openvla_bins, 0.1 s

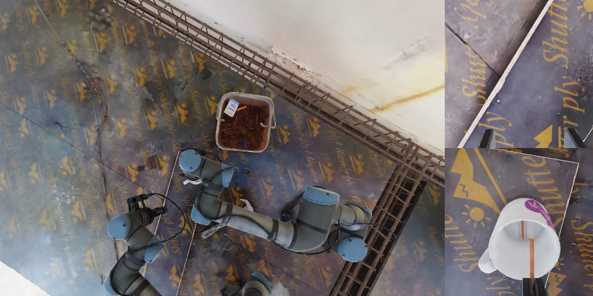R -128 138 1062, -4 30 95, 99 11 1, 4. L -300 292 1048, 15 7 99, 94 -31 -13, 60. Camera 1281, 0 -9 -100

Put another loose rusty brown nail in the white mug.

129 127 127 128 128 128 0 128 128 128 128 128 128 174
